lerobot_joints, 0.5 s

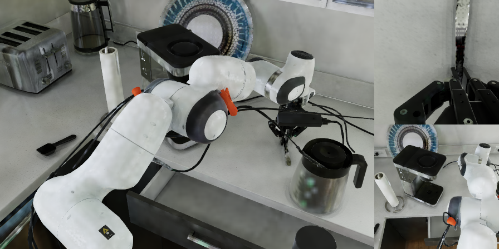R joints -45 52 -6 -65 7 118 -49, 585 500 13, 0 0 -100, -100 9 0, 11. Camera 193 -501 909, 4 78 -63, 100 -5 0
{"j1.pos": -45.4, "j2.pos": 52.0, "j3.pos": -6.4, "j4.pos": -64.9, "j5.pos": 7.3, "j6.pos": 117.6, "j7.pos": -48.5, "grip.pos": 13}

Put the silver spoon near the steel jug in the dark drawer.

{"j1.pos": -44.7, "j2.pos": 27.7, "j3.pos": -6.0, "j4.pos": -99.0, "j5.pos": 5.4, "j6.pos": 128.1, "j7.pos": -60.4, "grip.pos": 1}
